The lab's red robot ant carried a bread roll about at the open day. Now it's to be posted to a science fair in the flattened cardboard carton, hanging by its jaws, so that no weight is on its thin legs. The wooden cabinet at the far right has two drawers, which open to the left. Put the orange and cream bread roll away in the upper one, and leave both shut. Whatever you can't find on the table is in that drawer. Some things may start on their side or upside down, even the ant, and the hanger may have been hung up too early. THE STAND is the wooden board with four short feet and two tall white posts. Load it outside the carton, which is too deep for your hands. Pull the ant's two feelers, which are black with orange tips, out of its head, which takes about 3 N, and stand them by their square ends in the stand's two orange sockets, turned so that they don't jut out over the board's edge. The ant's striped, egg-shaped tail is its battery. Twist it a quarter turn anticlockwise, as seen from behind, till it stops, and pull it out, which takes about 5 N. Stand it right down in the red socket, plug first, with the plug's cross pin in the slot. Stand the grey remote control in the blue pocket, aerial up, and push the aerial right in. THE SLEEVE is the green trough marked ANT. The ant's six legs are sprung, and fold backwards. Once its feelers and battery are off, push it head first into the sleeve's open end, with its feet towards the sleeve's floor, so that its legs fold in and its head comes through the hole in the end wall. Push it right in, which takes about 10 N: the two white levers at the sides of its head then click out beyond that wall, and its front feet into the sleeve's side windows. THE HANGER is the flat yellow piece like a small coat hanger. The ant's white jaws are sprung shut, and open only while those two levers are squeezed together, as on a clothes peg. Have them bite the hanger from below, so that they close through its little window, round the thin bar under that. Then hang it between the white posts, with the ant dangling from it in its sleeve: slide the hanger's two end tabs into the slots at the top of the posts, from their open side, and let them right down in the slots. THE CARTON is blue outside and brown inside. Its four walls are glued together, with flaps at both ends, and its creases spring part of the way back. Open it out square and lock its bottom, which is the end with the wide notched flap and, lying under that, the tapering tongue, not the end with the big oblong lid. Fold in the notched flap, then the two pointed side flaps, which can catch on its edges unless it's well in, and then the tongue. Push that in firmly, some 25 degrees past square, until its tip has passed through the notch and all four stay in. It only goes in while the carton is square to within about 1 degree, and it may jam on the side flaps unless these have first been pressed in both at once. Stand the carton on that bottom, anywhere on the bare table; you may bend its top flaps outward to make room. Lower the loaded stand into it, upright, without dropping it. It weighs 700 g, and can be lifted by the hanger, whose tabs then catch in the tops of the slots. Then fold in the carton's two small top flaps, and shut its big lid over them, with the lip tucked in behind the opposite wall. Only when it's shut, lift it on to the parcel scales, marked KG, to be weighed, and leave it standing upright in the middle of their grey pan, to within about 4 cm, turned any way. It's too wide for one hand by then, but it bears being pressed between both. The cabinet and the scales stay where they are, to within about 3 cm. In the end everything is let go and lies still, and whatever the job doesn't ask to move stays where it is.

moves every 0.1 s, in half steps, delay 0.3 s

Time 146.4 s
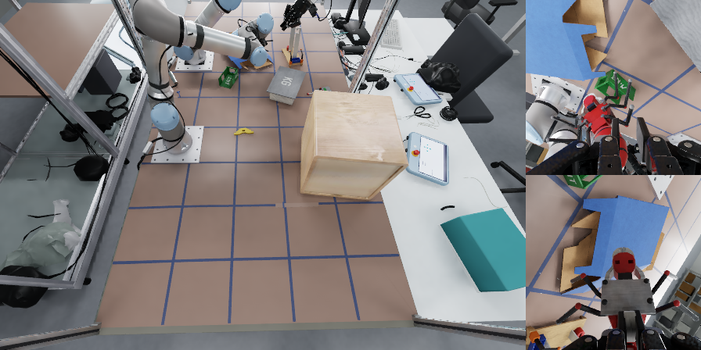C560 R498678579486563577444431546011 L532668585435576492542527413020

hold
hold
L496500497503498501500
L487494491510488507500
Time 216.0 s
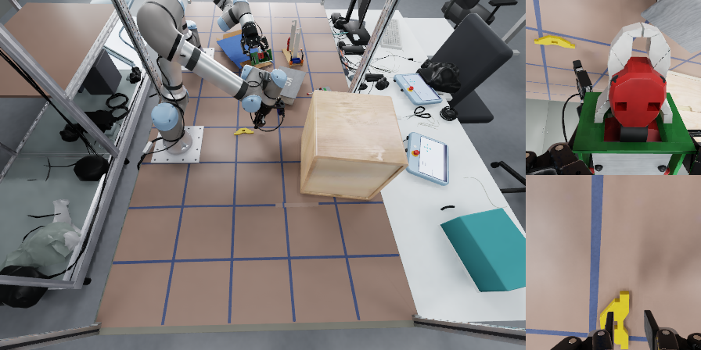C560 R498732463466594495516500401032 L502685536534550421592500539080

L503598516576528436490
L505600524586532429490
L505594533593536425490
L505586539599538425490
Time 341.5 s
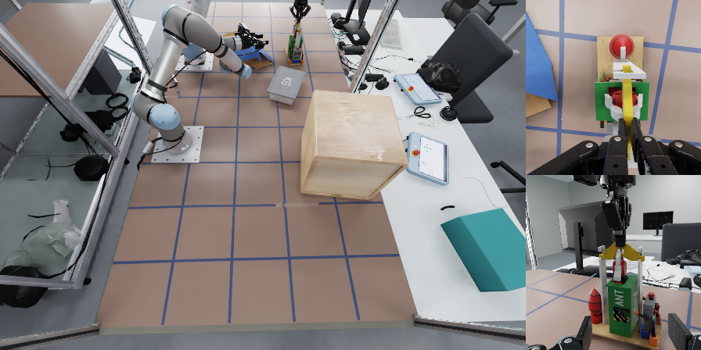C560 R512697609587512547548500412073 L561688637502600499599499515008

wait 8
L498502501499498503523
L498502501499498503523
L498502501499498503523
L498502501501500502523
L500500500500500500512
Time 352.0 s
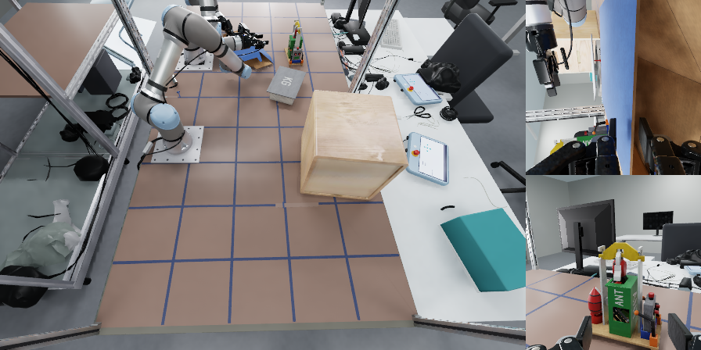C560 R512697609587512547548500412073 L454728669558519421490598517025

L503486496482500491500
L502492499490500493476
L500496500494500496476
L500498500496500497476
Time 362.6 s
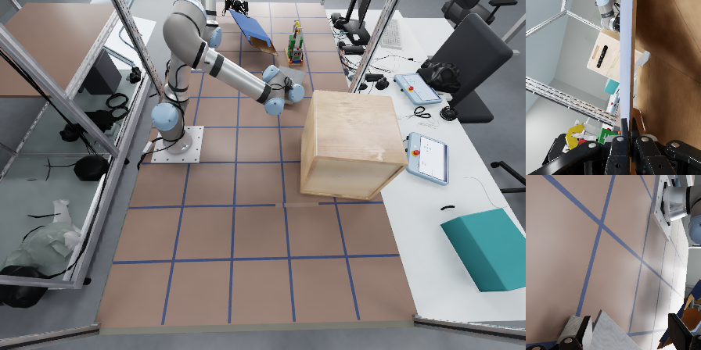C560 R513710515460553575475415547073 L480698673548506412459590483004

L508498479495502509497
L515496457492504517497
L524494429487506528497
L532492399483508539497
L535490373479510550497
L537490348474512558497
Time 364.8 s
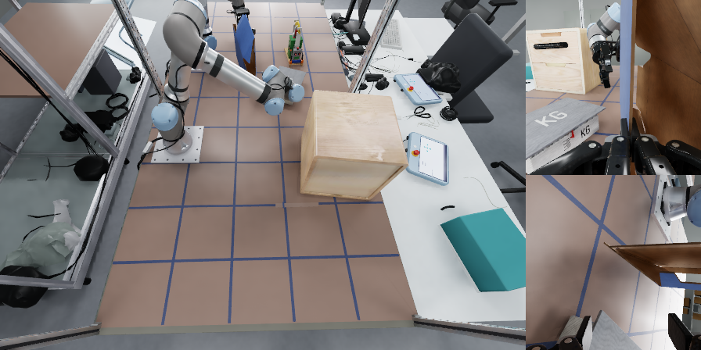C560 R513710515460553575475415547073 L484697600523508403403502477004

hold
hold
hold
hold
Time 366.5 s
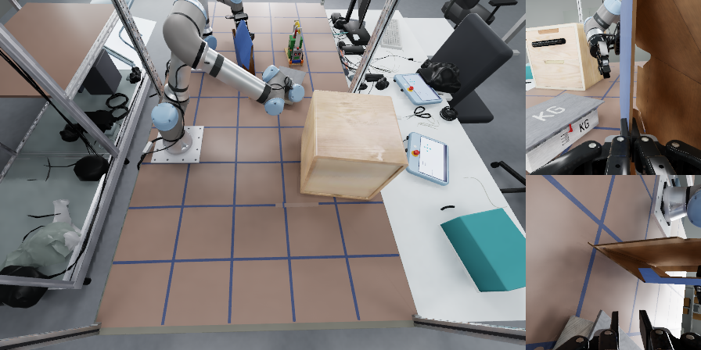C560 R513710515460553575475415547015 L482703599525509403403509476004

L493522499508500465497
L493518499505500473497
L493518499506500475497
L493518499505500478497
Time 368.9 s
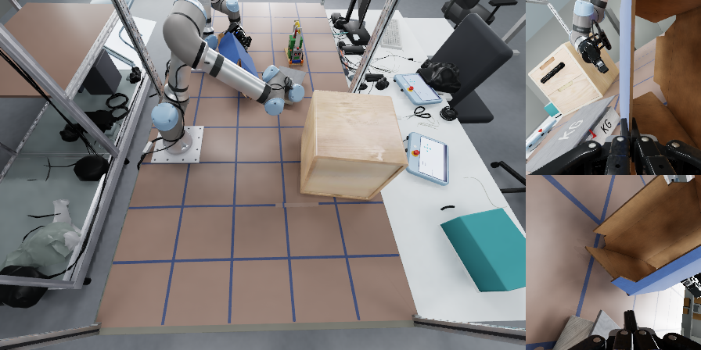C560 R513710515460553575475415547000 L480713599529506405420556479004

hold
L500498500
L500496500
hold
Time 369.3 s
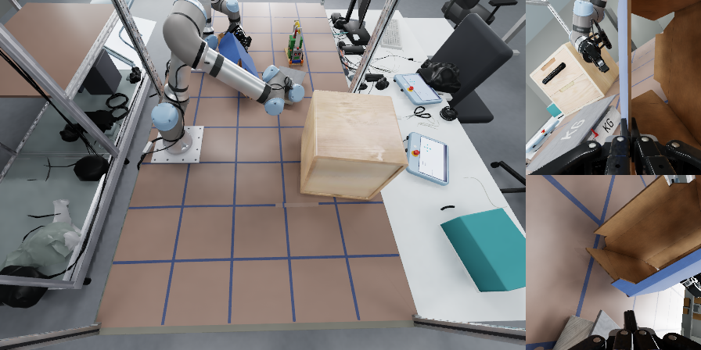C560 R513710515460553575475415547000 L480713599530506405421557479004

L506494499500506500497
L514494498499510498497
L519494498499514498497
L522494496498516496497
L522496496498516496497
L522496494500514496497
L520496495500514496497
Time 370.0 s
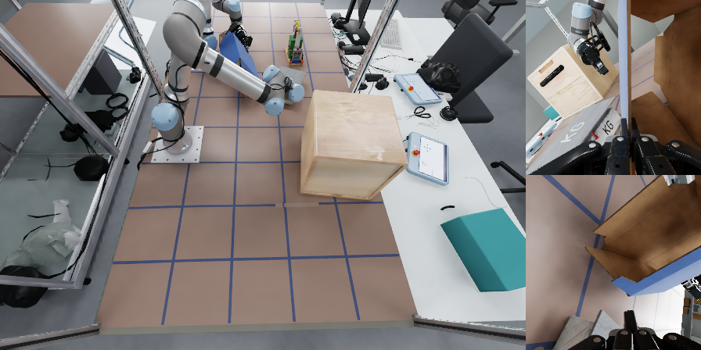C560 R513710515460553575475415547000 L481712598527506404420558482004

L514496498501510497497
L514498498499510498497
L513498499499508498497
L513500499499508498497
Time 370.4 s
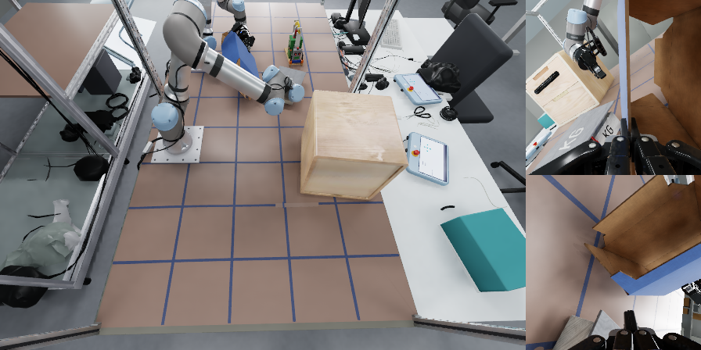C560 R513710515460553575475415547000 L484712598521506402420559486004

L513500499499508498497
L513500499499508498497
L510500498499508498497
L508502498
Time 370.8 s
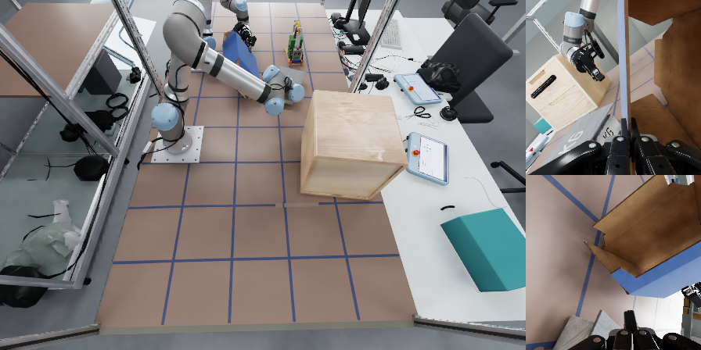C560 R513710515460553575475415547000 L486711598517505402420560489004

L506504499
L506506499
L505506502
L505506502
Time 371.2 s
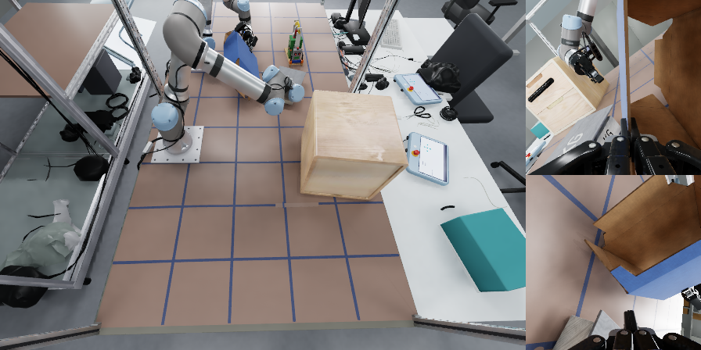C560 R513710515460553575475415547000 L487711597514505401421560491004

L504506500
L504506500
L504508500
L505508502
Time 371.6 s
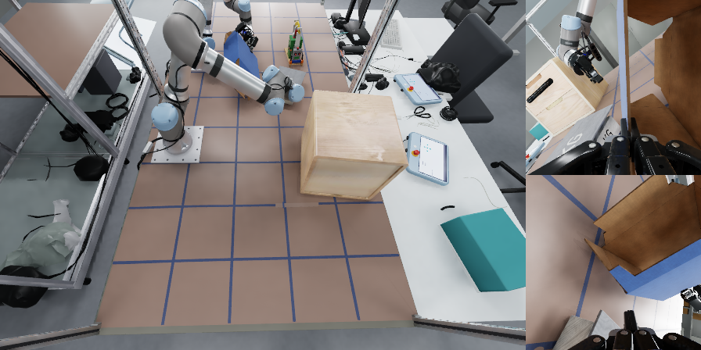C560 R513710515460553575475415547000 L487712597514505401421560492004

L505508502
L505508502
L504506500
L504504500
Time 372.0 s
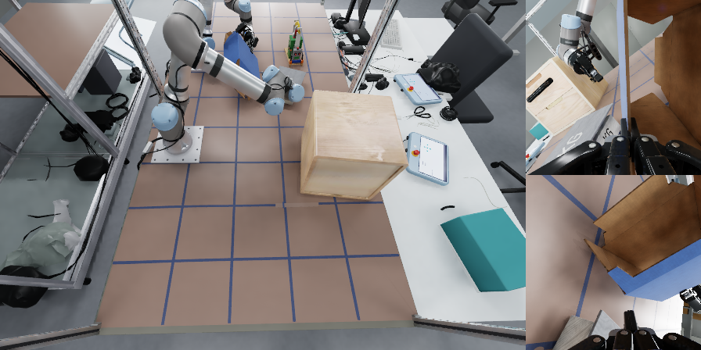C560 R513710515460553575475415547000 L488712597514505401421560492004

L503504501
hold
hold
hold
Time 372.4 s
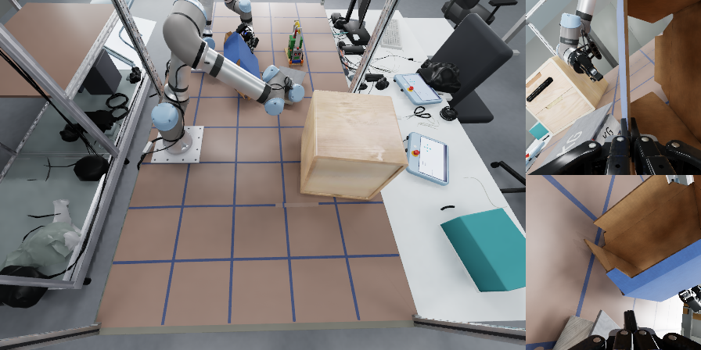C560 R513710515460553575475415547000 L489713597514505401421560492004

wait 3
L502500499
L502502499
L504504498
L504506500
L504506500
L504506500
L503504501
hold
hold
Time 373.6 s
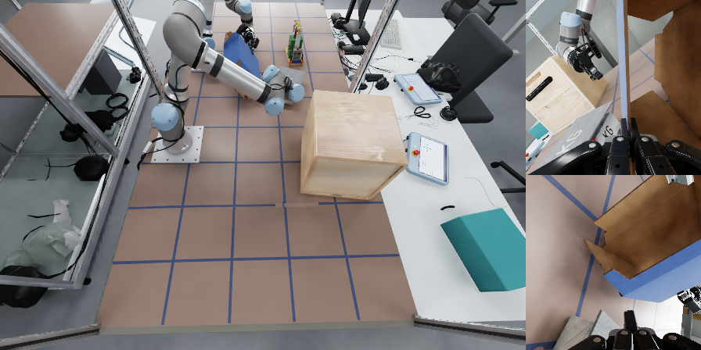C560 R513710515460553575475415547000 L489714598513505401421560492004

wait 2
R494508507500504500500
R490516516500506500500
R484522523500510500500
R482526528500510500500
R480528532500512500500
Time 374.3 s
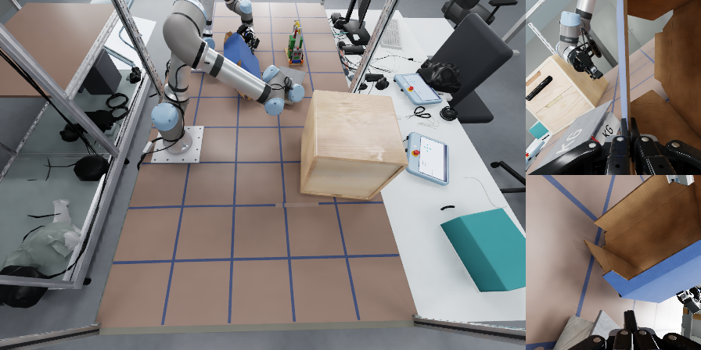C560 R513711515460553575476415547000 L489715598513505401421560492004

R480530532500512500500
R480530532500512500500
R482526528500510500500
R481526526500510500500
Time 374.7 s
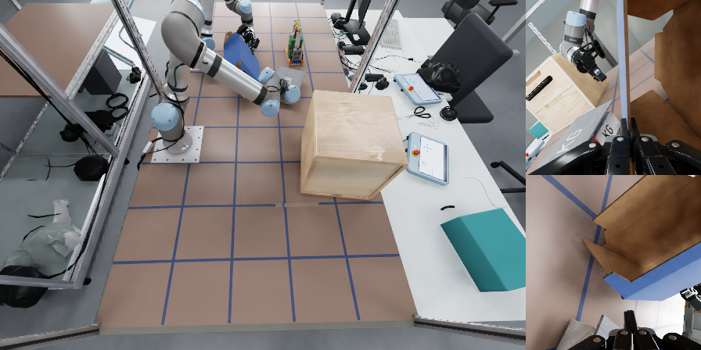C560 R511714518463553576478415548000 L490715598514505401421560492004

R480528527500508500500
R478528528500508500500
R478528528500508500500
R478528528500506500500
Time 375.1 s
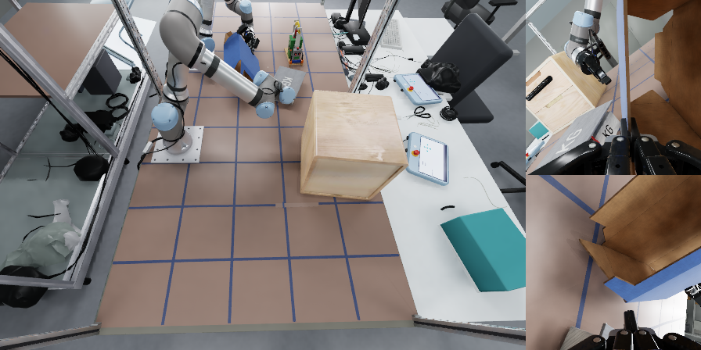C560 R509717522467553578480415549000 L490715598514505401421560492004

R476530529
R480524523
R475524518
R471526514
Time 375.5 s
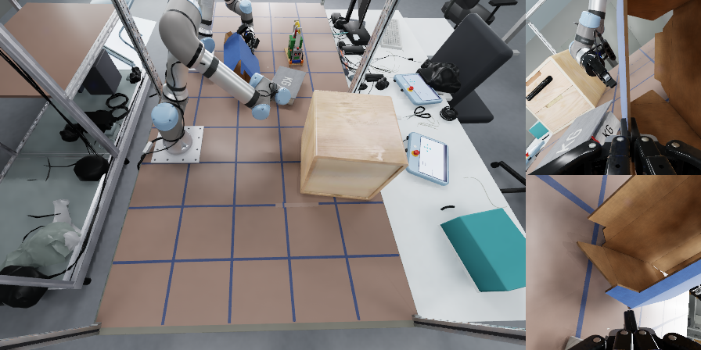C560 R506721525469553579481415550000 L490715598514505401421560492004

R475520507
R470522507
R468522506
R472518506
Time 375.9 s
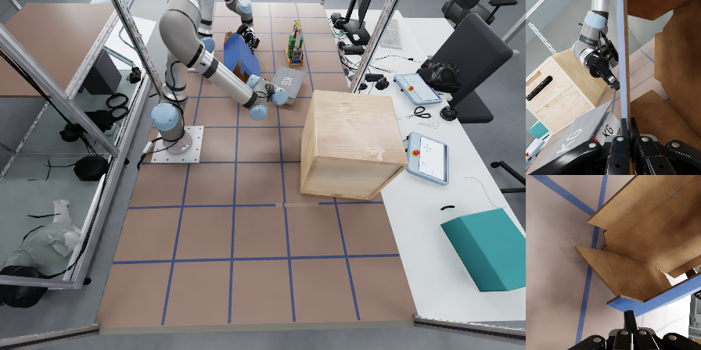C560 R503724527470553579482415550000 L490715598514505401421560492004

R468520508
R468520511
R474516510
R471518514
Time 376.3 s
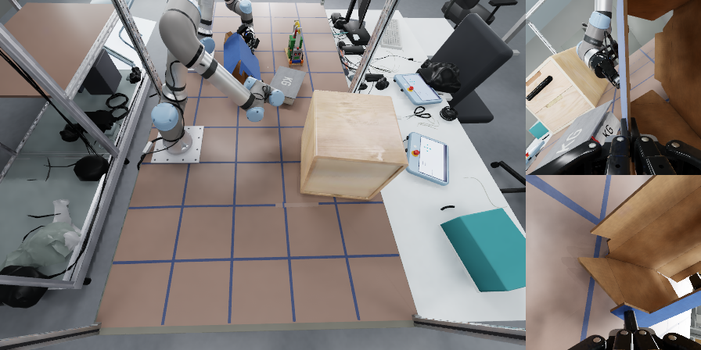C560 R500726528470553579482415550000 L489715598514505401421560492004

R471518518
R475514516
R474516521
R472516524
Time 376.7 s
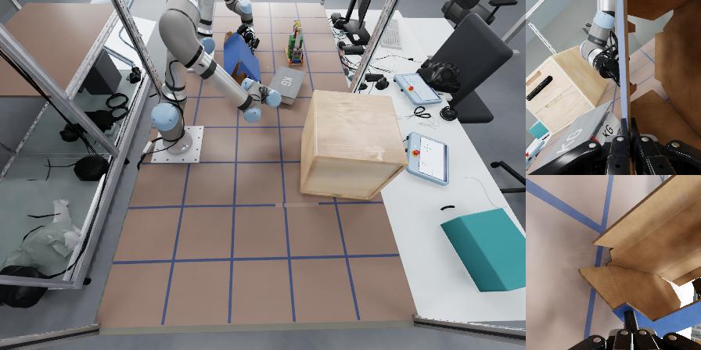C560 R496728529470553579482415550000 L489715598514505401421560492004

R477514522
R476514524
R476516529
R479512525
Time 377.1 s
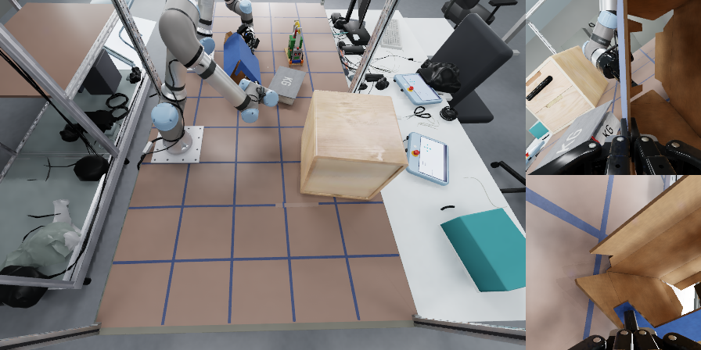C560 R493730531470553579482415550000 L489715598514505401421560492004

R479512530
R480512534
R484510527
R487508528
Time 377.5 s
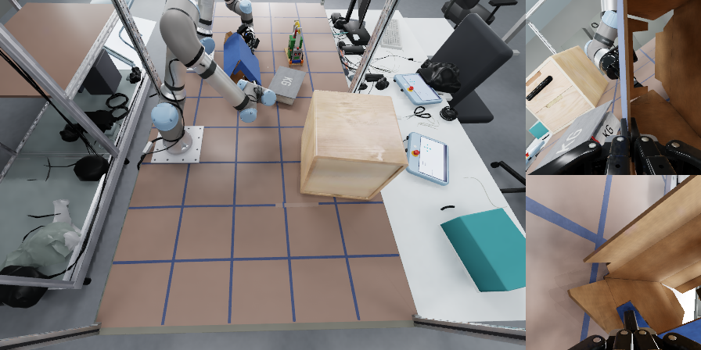C560 R491732534470553579482415550000 L489715598514505401421560492004

R488506526
R489506527
R489506529
R491504522
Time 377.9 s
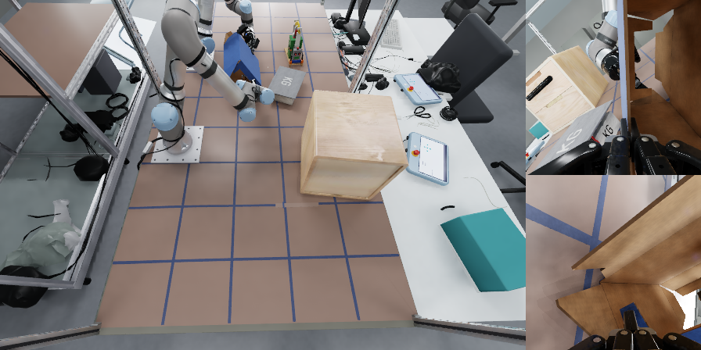C560 R489733538470553579482415550000 L489715598514505401421560492004

R492504517
R498496501
R505488487
R509482476
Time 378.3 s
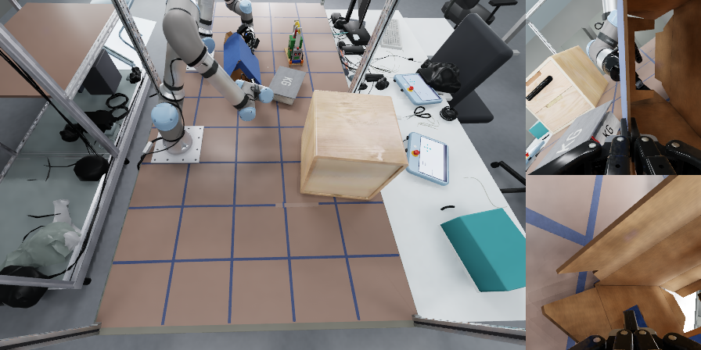C560 R488733541470553579482415550000 L490715598514505401421560492004

R513476467
R515474462
R515474462
R514472460
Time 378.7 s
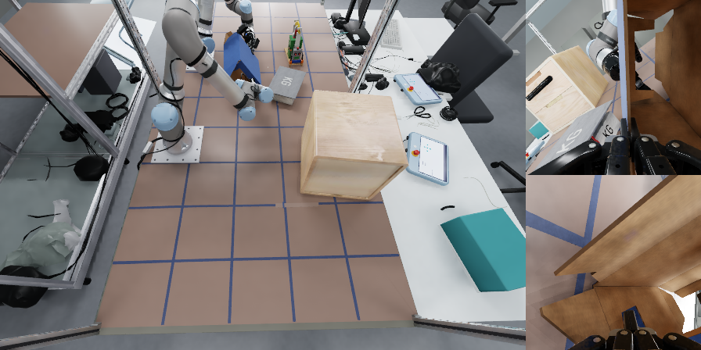C560 R488733540469553579482415550000 L490715598514505401421560492004

R513476467
R514476465
R514476465
R516474464
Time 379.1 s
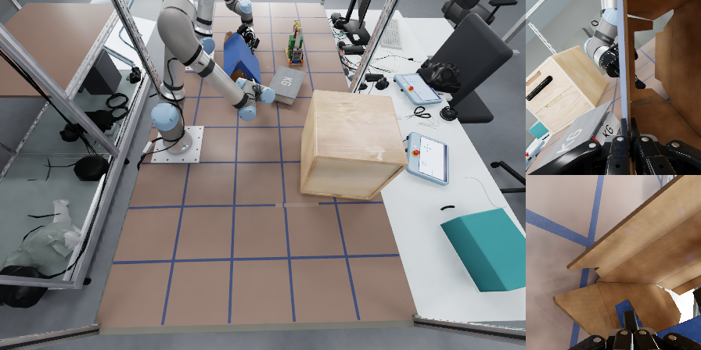C560 R490730535469553579482415550000 L490715598514505401421560492004

R515474462
R515472462
R517472461
R516472459
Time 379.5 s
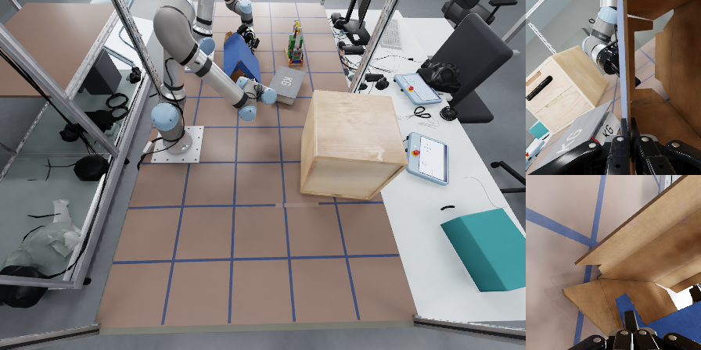C560 R491727531469553579482415550000 L490715598514505401421560492004

R514476465
R515488466
R518500467
R521510466
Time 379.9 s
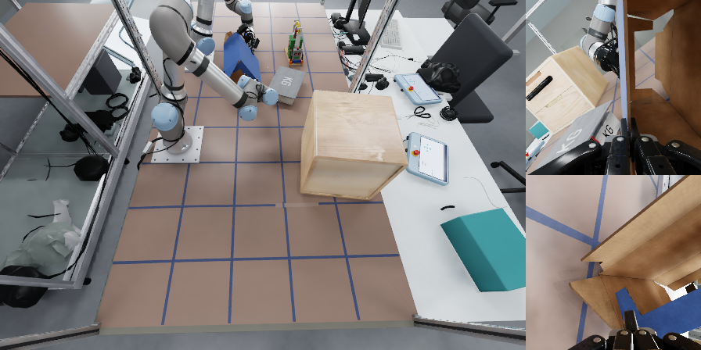C560 R493724526469553579482415550000 L490715598514505401421560492004

R523516465
R522520463
R521520466
R520522473
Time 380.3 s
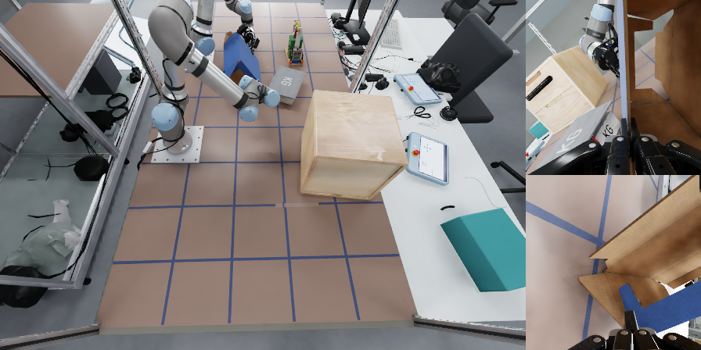C560 R495723522470553579482415550000 L490715598514505401421560492004

R517526479
R513528485
R511528490
R512528492
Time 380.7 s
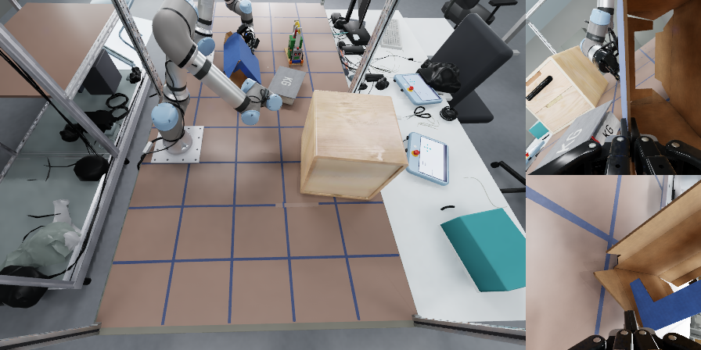C560 R498725518470553579482415550000 L490715598514505401421560492004

R510526493
R508522494
R508520494
R506518495
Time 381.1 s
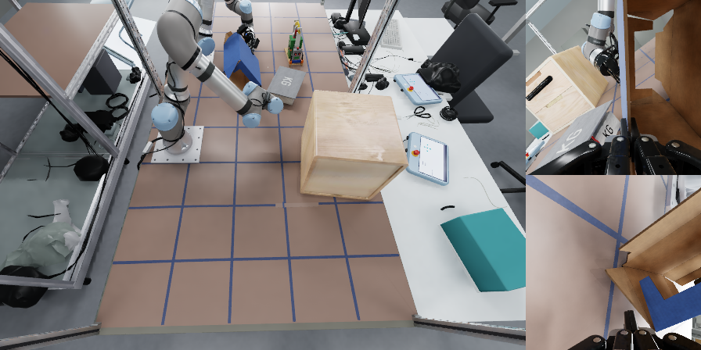C560 R499729517470553579482415550000 L490715598514505401421560492004

R507518497
R507516497
R505514497
R505512497
